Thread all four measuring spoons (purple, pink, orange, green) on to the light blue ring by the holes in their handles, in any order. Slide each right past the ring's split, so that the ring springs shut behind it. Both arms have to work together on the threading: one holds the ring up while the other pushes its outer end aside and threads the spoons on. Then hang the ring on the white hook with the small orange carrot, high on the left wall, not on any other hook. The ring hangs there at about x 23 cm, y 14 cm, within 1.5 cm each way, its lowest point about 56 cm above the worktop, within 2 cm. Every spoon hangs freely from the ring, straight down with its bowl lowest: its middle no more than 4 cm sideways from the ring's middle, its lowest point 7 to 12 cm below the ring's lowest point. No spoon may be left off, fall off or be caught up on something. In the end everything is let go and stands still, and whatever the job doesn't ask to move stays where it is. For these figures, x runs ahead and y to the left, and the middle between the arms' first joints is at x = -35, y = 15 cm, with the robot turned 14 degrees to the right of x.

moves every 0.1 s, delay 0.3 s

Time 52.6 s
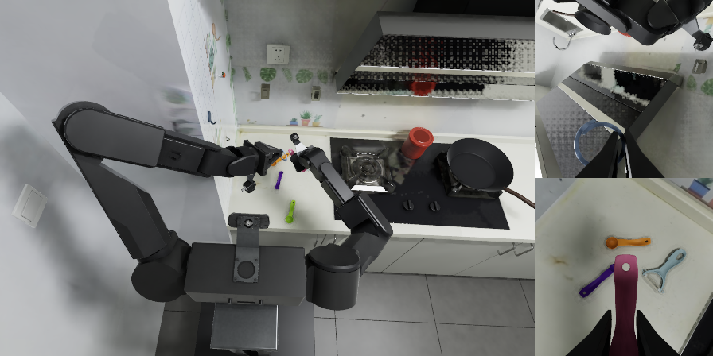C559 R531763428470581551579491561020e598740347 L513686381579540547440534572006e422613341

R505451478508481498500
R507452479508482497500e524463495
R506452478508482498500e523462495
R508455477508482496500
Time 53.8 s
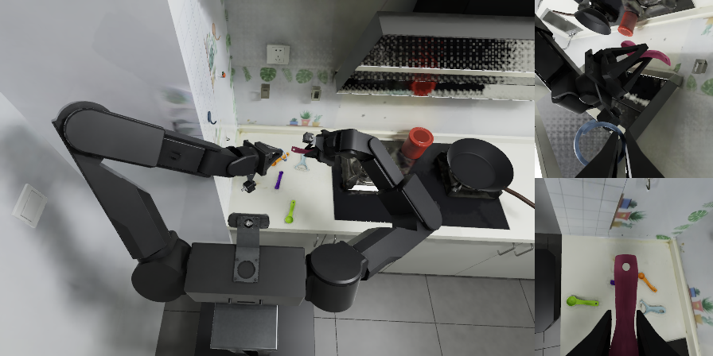C559 R534710399437572529506468594020e618706342 L513686381579540547440534572006e422613341

R507462483506486498500e504459495
R506464482505486498500e504457493
R503474483504491496500
R495483486503494498500
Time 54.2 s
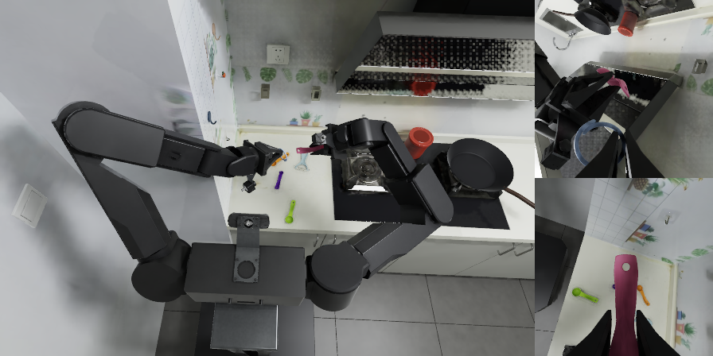C559 R535694390432572517481461590020e619693342 L513686381579540547440534572006e422613341

R491494485501495499500
R491501490e501484495
R491503490e502483494
R496501491501500496500
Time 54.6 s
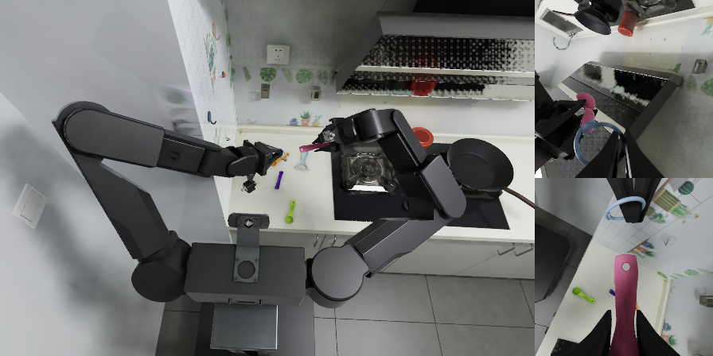C559 R535684385432572513472458586020e620682341 L513686381579540547440534572006e422613341

R498502492
R496504491
R495503491
R497502493
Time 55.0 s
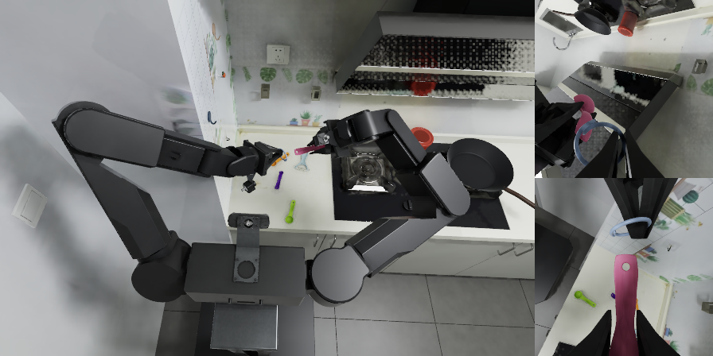C559 R532684383432573512471459586020e620678341 L513686381579540547440534572006e422613341

R499502495
R499502496e502494496
R500502497e502494496
R502502497
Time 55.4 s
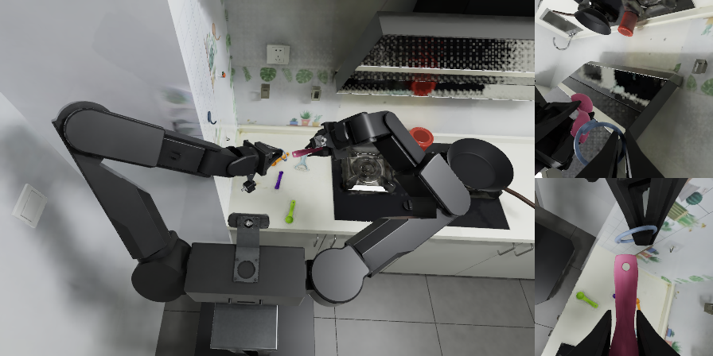C559 R530684381433573512470459586020e620678341 L513686381579540547440534572006e422613341

R502503498
R501503497
R500502498
hold
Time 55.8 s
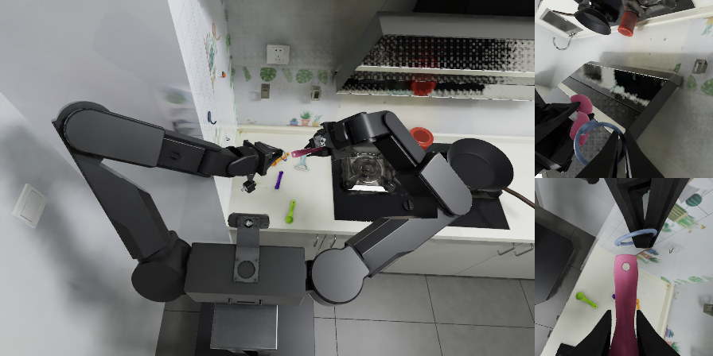C559 R530684381433573512470459586020e620677340 L513686381579540547440534572006e422613341

hold
hold
hold
hold
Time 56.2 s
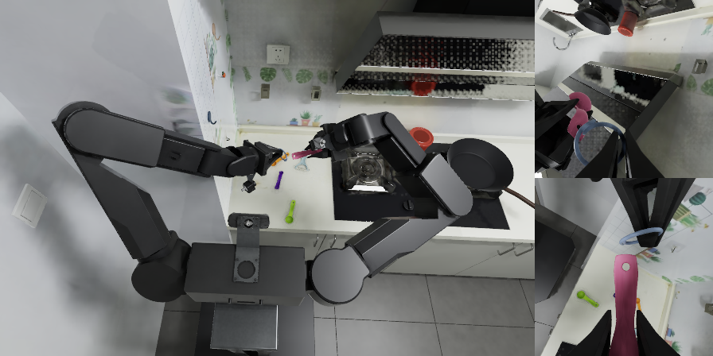C559 R530685380433574512470459586020e620677340 L513686381579540547440534572006e422613341

R497499500500500500490
R494500500
R491500498
R490500496
R490500495
R489500494
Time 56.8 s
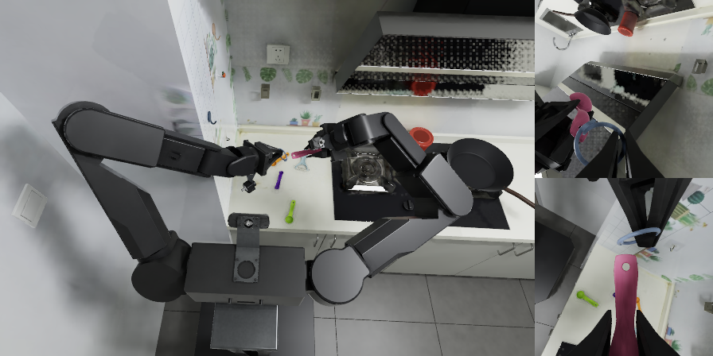C559 R530685380433574513471459586020e620676340 L513686381579540547440534572006e422613341

R488500494
R488500494
R490500496
R492500497
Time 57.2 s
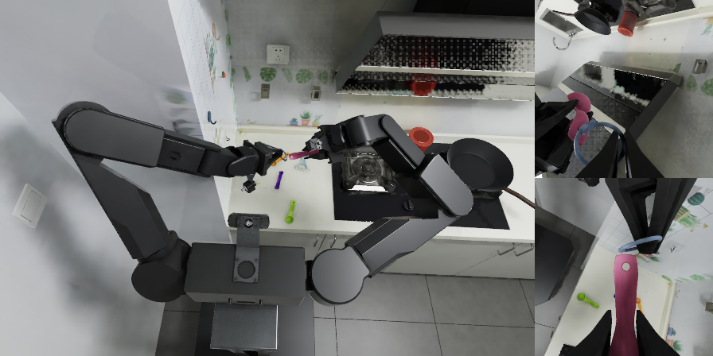C559 R528685379434574513472459587020e620676340 L513686381579540547440534572006e422613341

R493500498
R494500498
R494500499
R494500499
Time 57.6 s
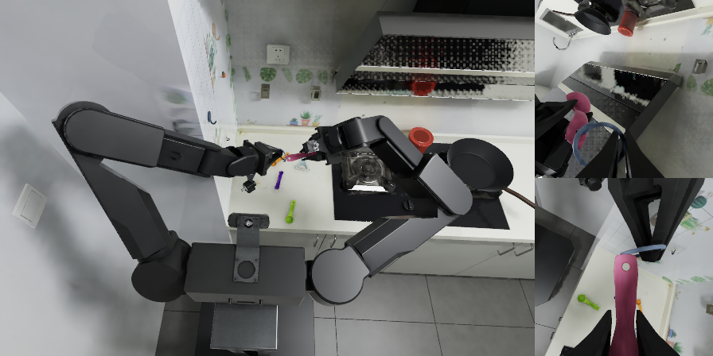C559 R527685378434574513471459587020e619676341 L513686381579540547440534572006e422613341

R494500499
R496500499
R498500500
hold
hold
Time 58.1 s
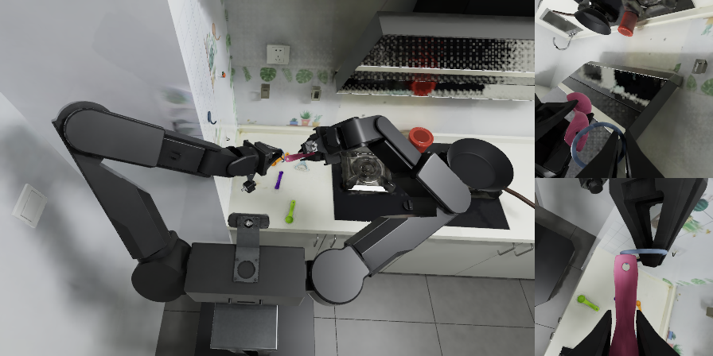C559 R525685378434574512470459586020e619676342 L513686381579540547440534572006e422613341

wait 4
R499500500
R498501500
R498501500
R498503500
R498504501
R498503500
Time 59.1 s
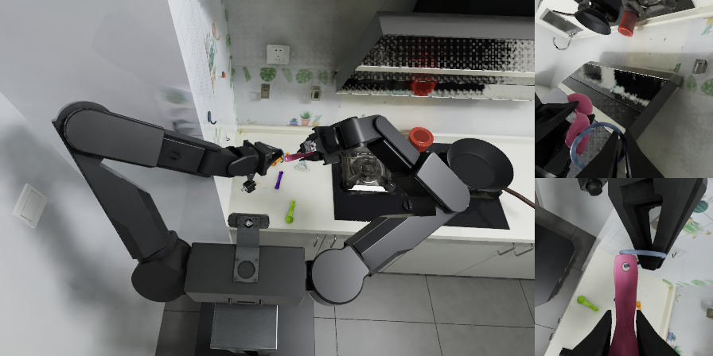C559 R525685378434574512470459586020e618676342 L513686381579540547440534572006e422613341

R498504499
R499503499
R499503499
R499502499
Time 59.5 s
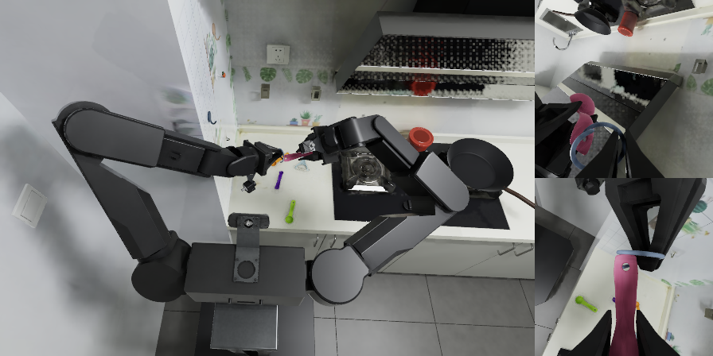C559 R524686379434574513470458586020e618676343 L513686381579540547440534572006e422613341

R500502499
hold
hold
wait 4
R500501500
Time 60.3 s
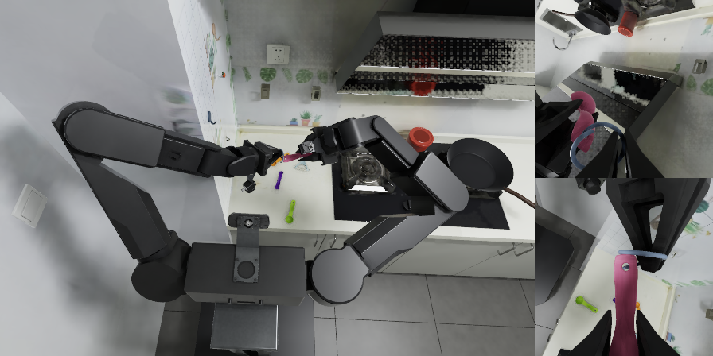C559 R524686379434574513470458586020e618677343 L513686381579540547440534572006e422613341

R500502501
R499504501
R499504502
R499504501504501502490
R498503501508502504490
R500502498510503505490
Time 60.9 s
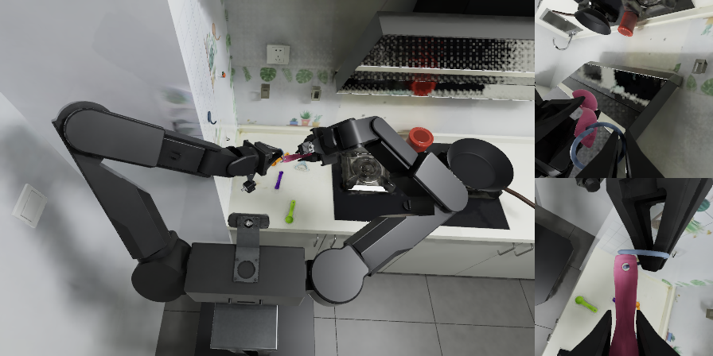C559 R524688379434574513470458586020e618678343 L513686381579540547440534572006e422613341

R501501497512504505490
R502500496513504506490
R502501496513504506490
R502501496513504507490
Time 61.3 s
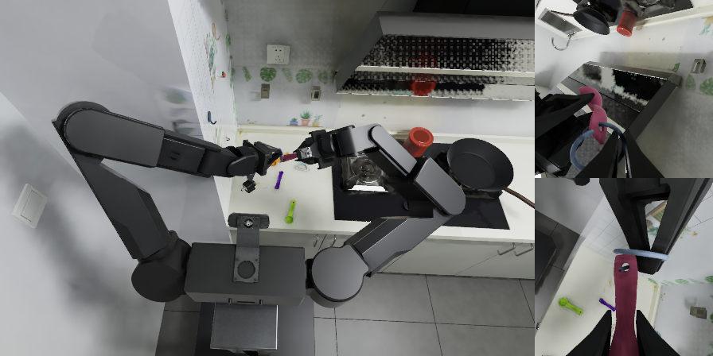C559 R522689381431567526476444579020e620683341 L513686381578540547439533572006e422613341

R502501496513505506490
R502502496513505506490
R501502496513505506490
R502502496512505507490
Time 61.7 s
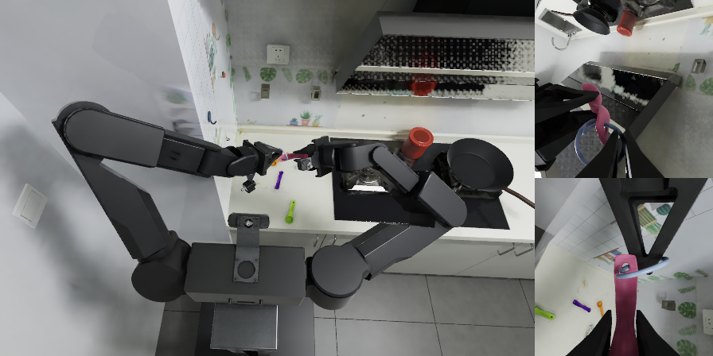C559 R522689381427553543487428568020e623690336 L513686381578540547439533572006e422613341

R501502496512505506490e505522487
R502503496509505505490e503519490
R500502496507503504490
R500502497503501502490
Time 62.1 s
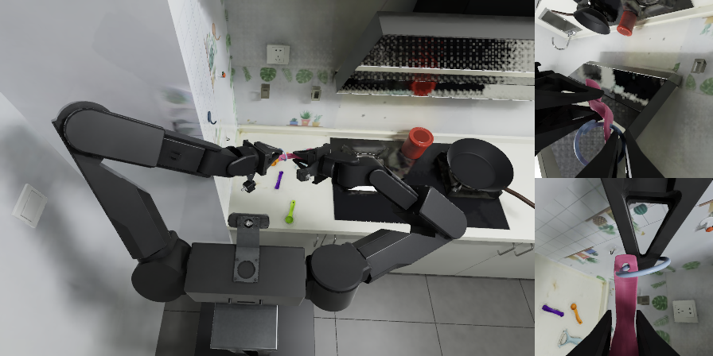C559 R521689381427538556498416555020e625696332 L513686381578540547439534572006e422613341

R501501498
R502500498
R502500498
R502500499
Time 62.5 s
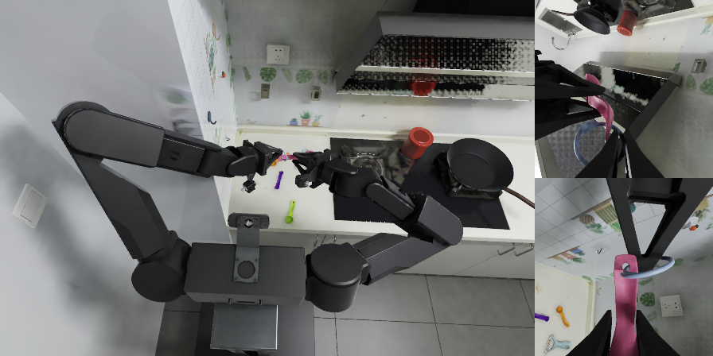C559 R521690381427530562505412548020e625702330 L513686381579540547439534572006e422613341

hold
hold
hold
hold
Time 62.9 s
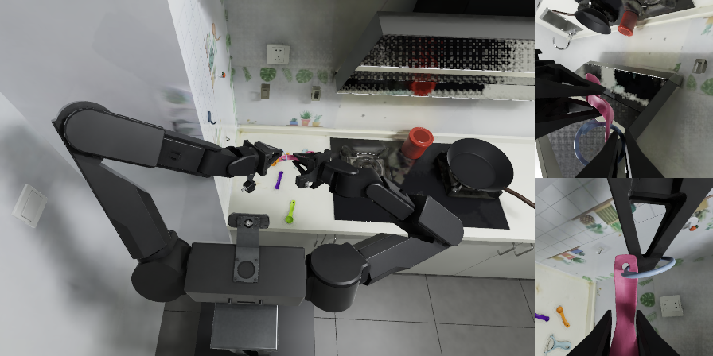C559 R521690381427530562505412548020e626702330 L513686381579540547440534572006e422613341

hold
R501500500500500500521
R501499500500500500521
R502499500500501500516
R503499500
R507497496
R510496492
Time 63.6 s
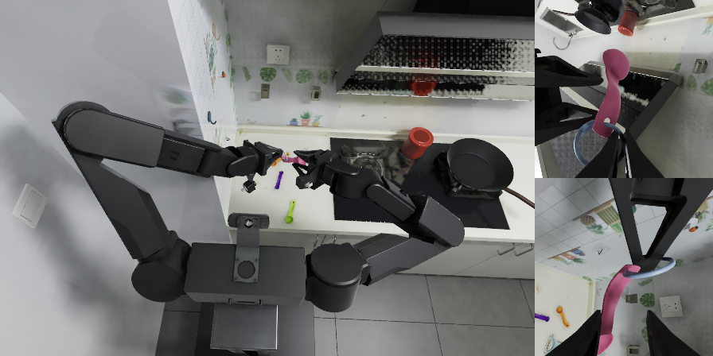C559 R521690380427530562504412547039e626701328 L513686381579540547440534572006e422613341

R517495490
R521495489499501500500
R525500498498505503509
R525504507497508506509
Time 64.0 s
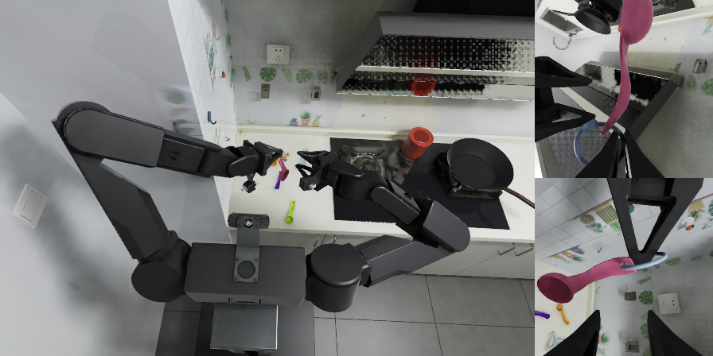C559 R524688378427529562505412547039e628700323 L513686381579540547440534572006e422613341

R524514518494510507506e505502474
R523515525494512508500e503505484
R516513521495508507500
R519513523495509506500
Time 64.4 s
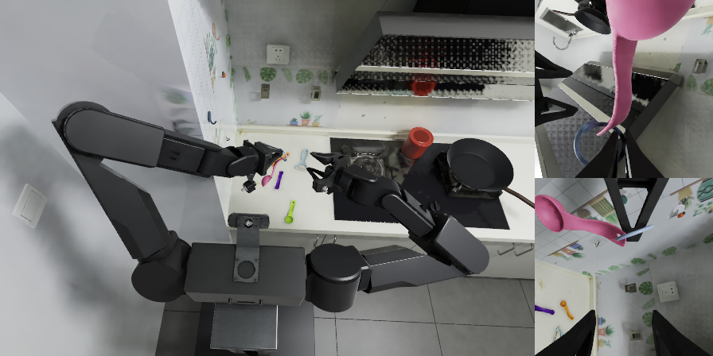C559 R533688377429526566513414549047e632696310 L513686381579540547440534572006e422613341

R522514529494512509500
R519517525493510506500
R519518524493510506500
R521520527493512508500
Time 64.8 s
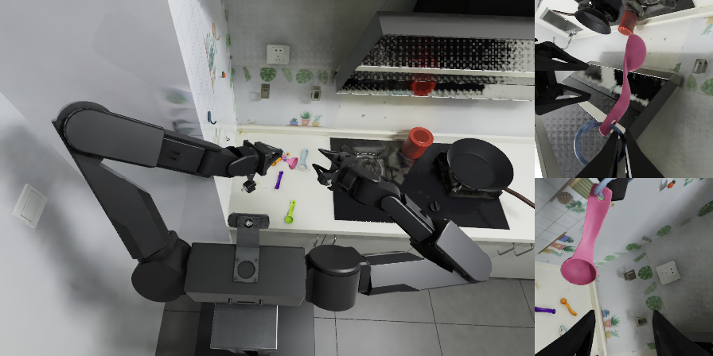C559 R540694385436522574532420551048e632698305 L513686381579540547440534572006e422613341

R518523522493509506500
R516523522493509506500
R518524525492512508500
R514523521492509506500
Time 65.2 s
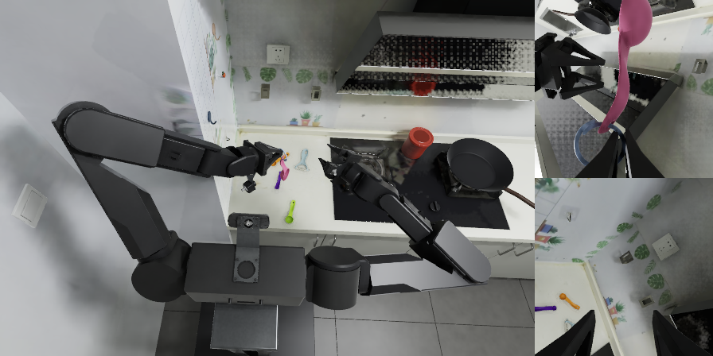C559 R547700393444522580545427552048e632699305 L513686381579540547440534572006e422613341

R510525519492508506500
R513527523492512508500
R509526518492509507500e495523509
R507529516491508506500
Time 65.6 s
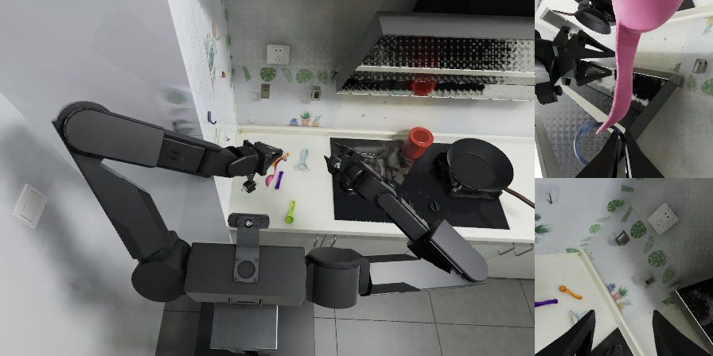C559 R553706400454524585557435550048e632702306 L513686381579540547440534572006e422613341

R511529519491511508500
R508523516494508506500
R505529513492508506500
R507534515490512507500
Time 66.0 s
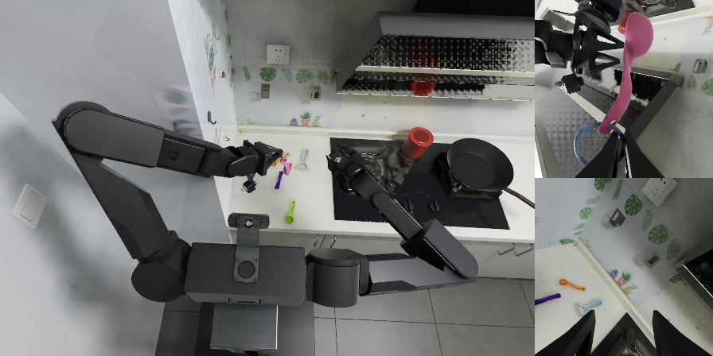C559 R558715406464529589570446546048e630709309 L513686381579540547440534572006e422613341

R502529511492508505500
R500530509492507505500
R504534511490512506500
R498545510487513508500
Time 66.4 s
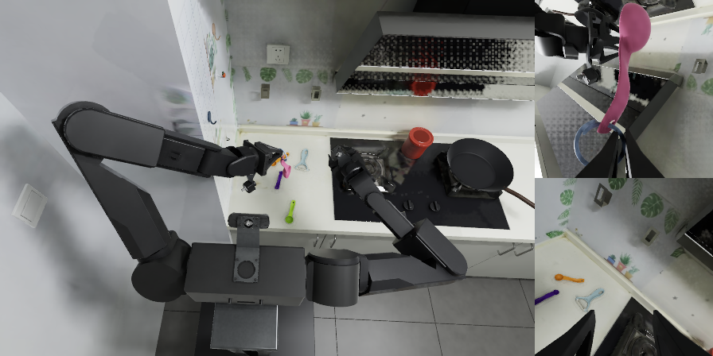C559 R560725410472536589579456542048e628716312 L513686381579540547440534572006e422613341

R493547507487512508500
R495531504492507505500
R493530502492507504500
R495537502489511505500
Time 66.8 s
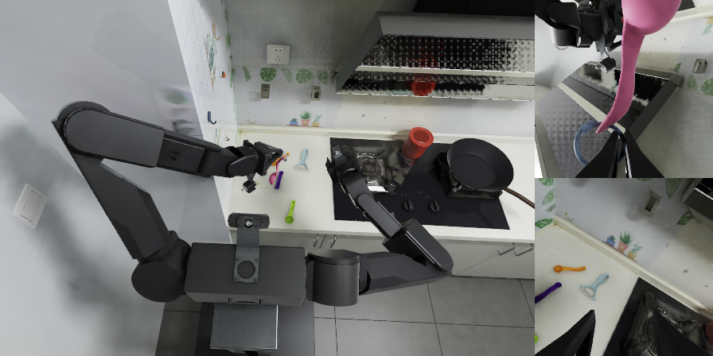C559 R562735413484545588588466533048e624724316 L513686381579540547440534572006e422613341

R487533501491506505500e482529508
R487534499491506504500e480529507
R490536498490511505500
R488531499492508505500
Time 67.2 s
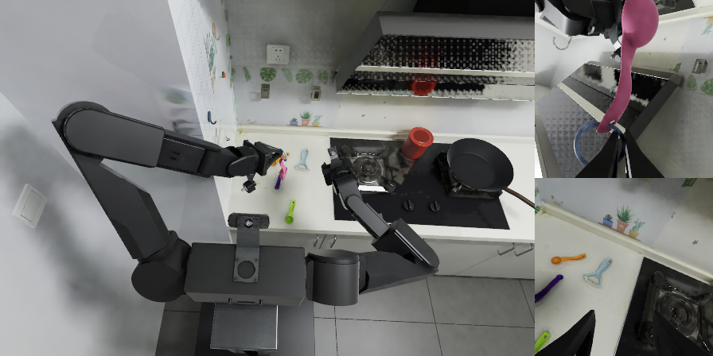C559 R560747413492555583594476525048e618733320 L513686381579540547440534572006e422613341

R482534495491506505500
R485537492490510504500
R480536493490507505500
R477536491490506505500
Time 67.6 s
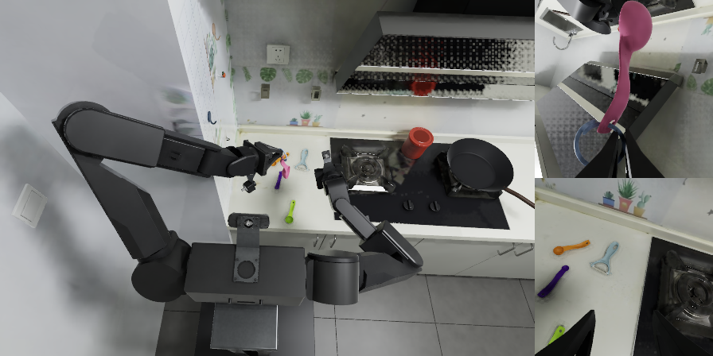C559 R558756412500562578597482514048e612743323 L513686381579540547440534572006e422613341

R481535490491509504500
R476536489490508504500
R474537486489507504500
R475534487491508504500
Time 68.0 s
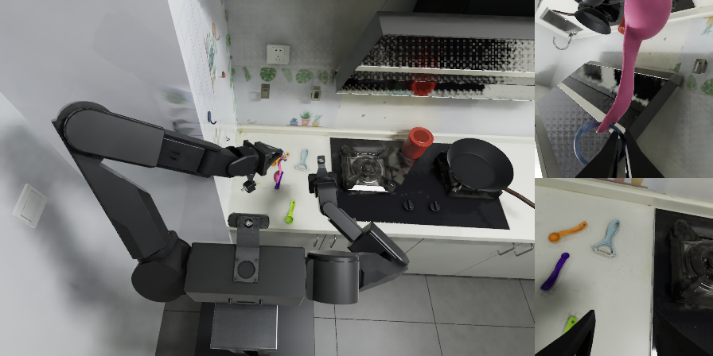C559 R552767408506570571599489502048e604751325 L513686381579540547440534572006e422613341

R474535486491508504500
R472536483490507505500e475515507
R472534483490507504500e476513508
R473530485491506502500
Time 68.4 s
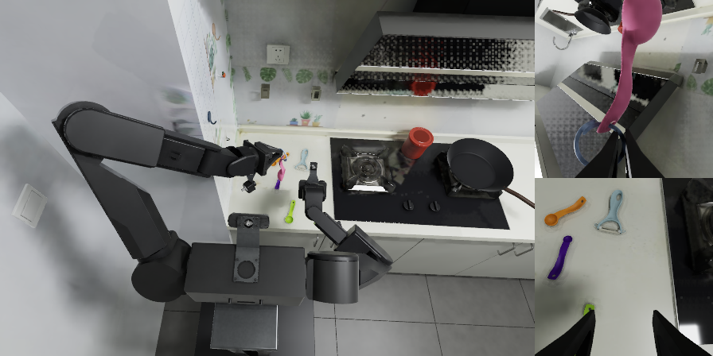C559 R544779403510578561599495491048e594758328 L513686381579540547440534572006e422613341

R473530487492506503500
R476529488493504503500
R482528488494504502500
R486522490495503501500e488505503
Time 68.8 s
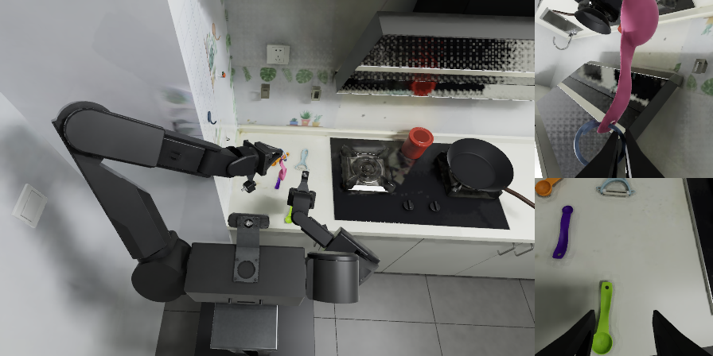C559 R536789398511585552598499481048e586763329 L513686381579540547440534572006e422613341

R488518494497501501500e492501506
R491516497497500500500
R495513499
R494512499
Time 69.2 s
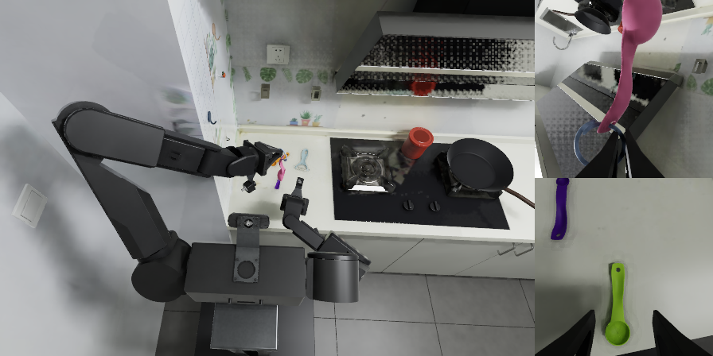C559 R531798393510588546597501477048e581766329 L513686381579540547440534572006e422613341

R491512498
R492510498
R493512496e495501503
R493513497e496500503
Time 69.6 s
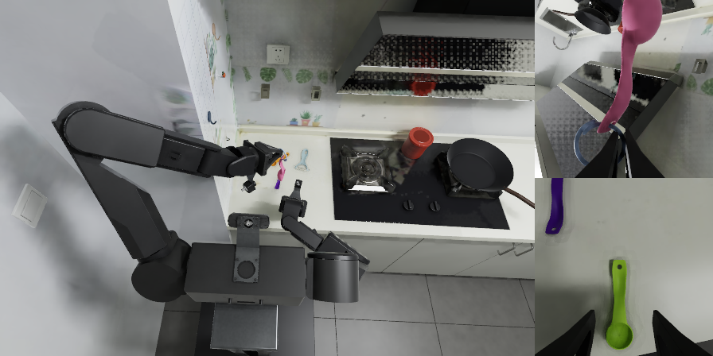C559 R531800394512588546597500475048e580767329 L513686381579540547440534572006e422613341

R496510499
R498507499
R498505500
R498504500
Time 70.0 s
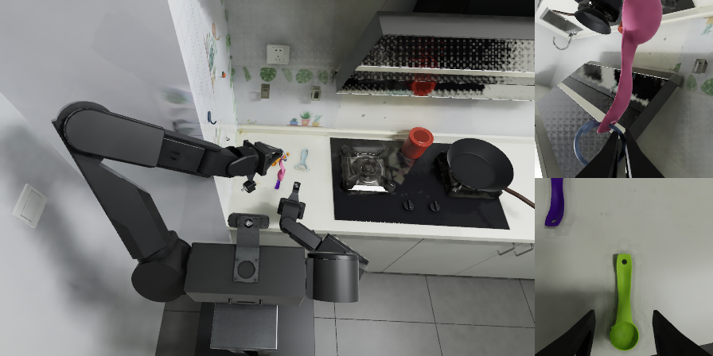C559 R530803393511588546597501476048e580767329 L513686381579540547440534572006e422613341

R498504500
R498504500
R497503499
R496502499
R496501500
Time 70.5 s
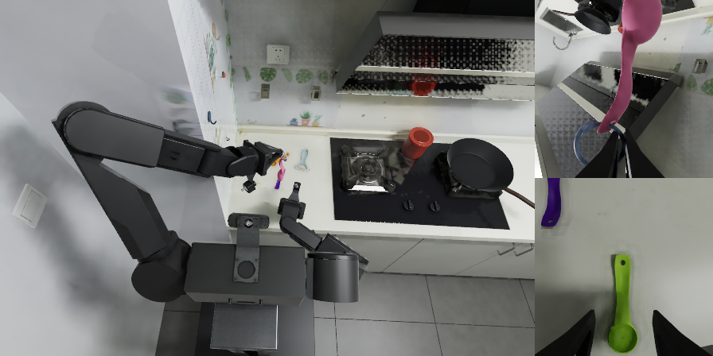C559 R530804393512589545597500475048e580767329 L513686381579540547440534572006e422613341

R497500500
hold
hold
hold
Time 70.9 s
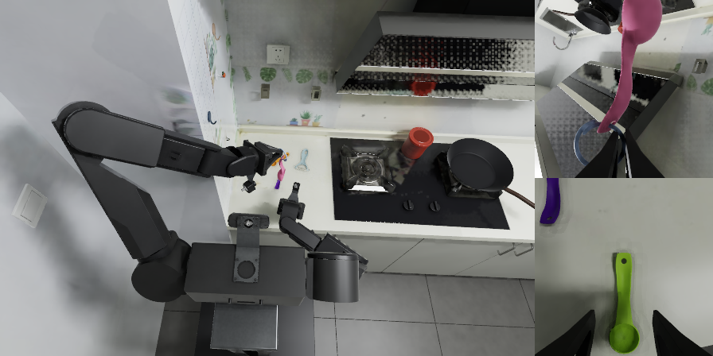C559 R529804393511589545597500475048e579767329 L513686381579540547440534572006e422613341

hold
R500504501
R501508502
R502515503
R504518504
R504517501
R504514500
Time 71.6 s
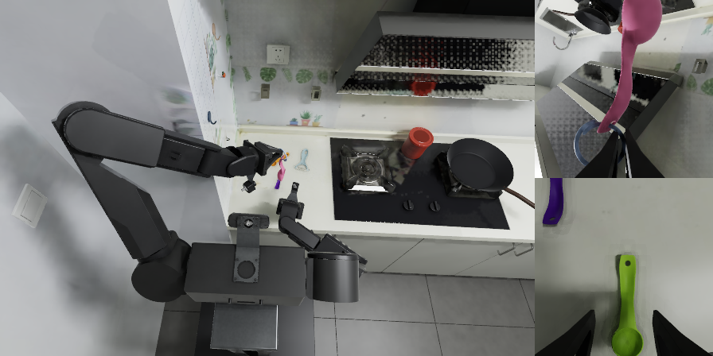C559 R529806394511588546597500477048e578768329 L513686381579540547440534572006e422613341

R503511501
R503511500
R502509498
R502507499
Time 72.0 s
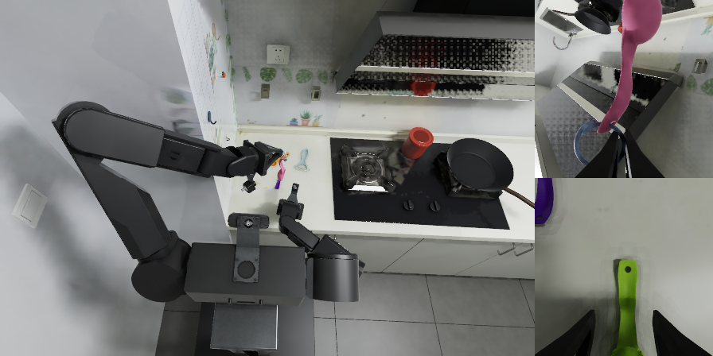C559 R529811396511588546597500476048e577769327 L513686381579540547440534572006e422613341

R502508499
R502509498
R502508497
R501506498
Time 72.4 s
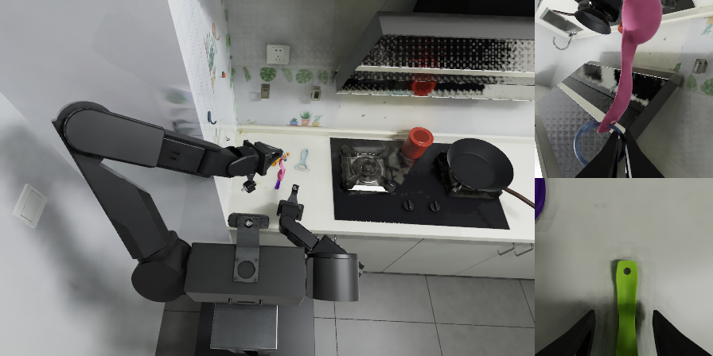C559 R530814396511588546597500476048e576770325 L513686381579540547440534572006e422613341

R501504499
R501503499
R502502499499501501495
R501501499499501501495
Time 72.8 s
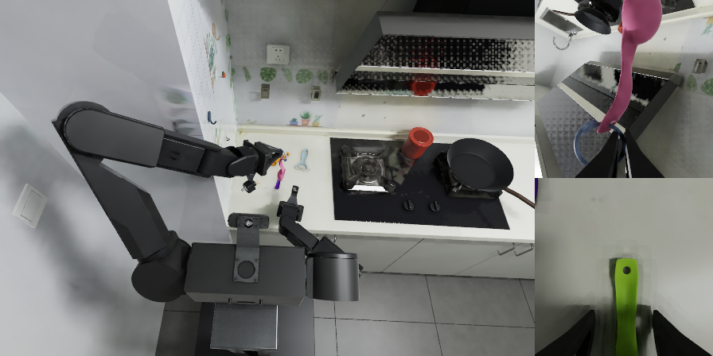C559 R530816396511588546597500476048e576771325 L513686381579540547440534572006e422613341

R502501499499501500492
R501501499500500500492
R501500499500500500492
R501500499499500500492
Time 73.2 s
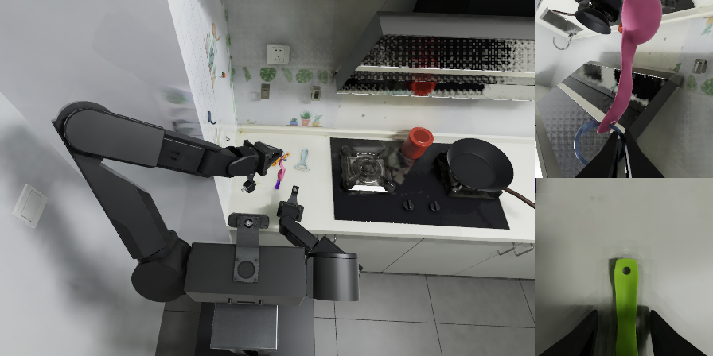C559 R530816396511589545597500476041e575771325 L513686381579540547440534572006e422613341

R500500499500500500492
R501500500500500500492
R500500499500500500492
R500500499500500500492
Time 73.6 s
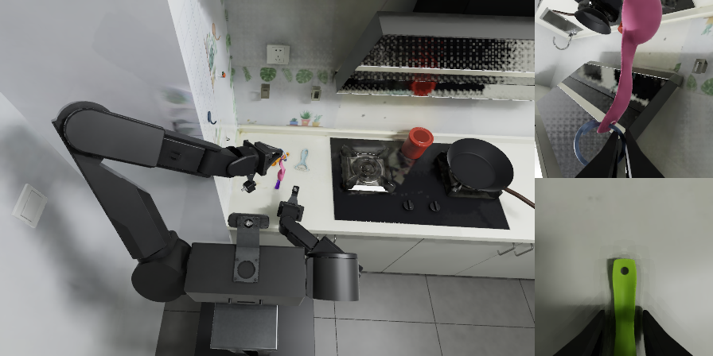C559 R530816396511589545597500475027e575771324 L513686381579540547440534572006e422613341

R500500499500500500492
R500500500500500500492
R500500500500500500494
R500500500500500500494
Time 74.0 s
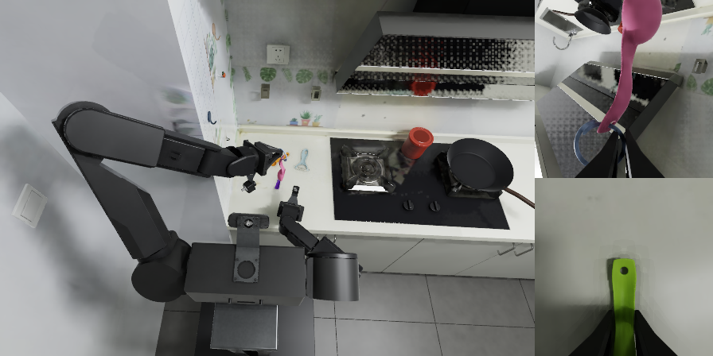C559 R530816396511589545597500475017e575771324 L513686381579540547440534572006e422613341

R500500500500500500495
R500500500500500500506
hold
hold
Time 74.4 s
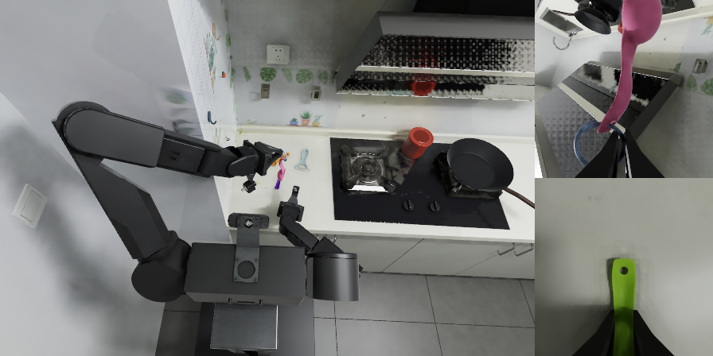C559 R530816396511589545597500475015e575771324 L513686381579540547440534572006e422613341

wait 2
R500498500
R500496500
R500487500
R501479501
R499467504503494500500
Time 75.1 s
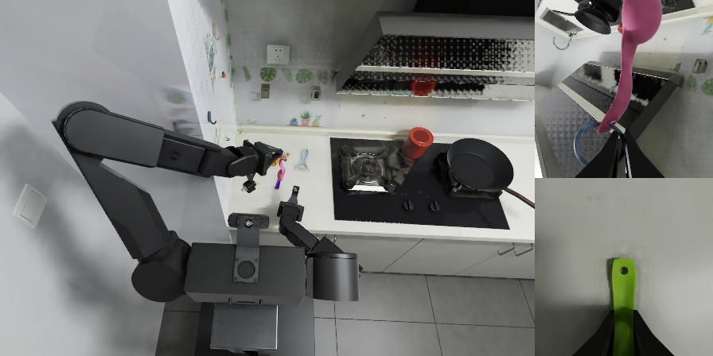C559 R530816396511589544597500475015e576771325 L513686381579540547440534572006e422613341

R505457508505491499500
R509451509508488498500
R506452506508484498500
R505454502508482498500
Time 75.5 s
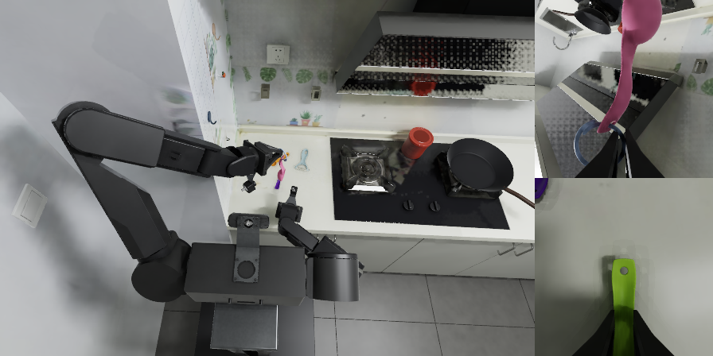C559 R528811392509591541598500479015e578769326 L513686381579540547440534572006e422613341

R506453502508482498500
R506453501507481499500e536466513
R505452502507481499500e535463513
R508450503509482497500
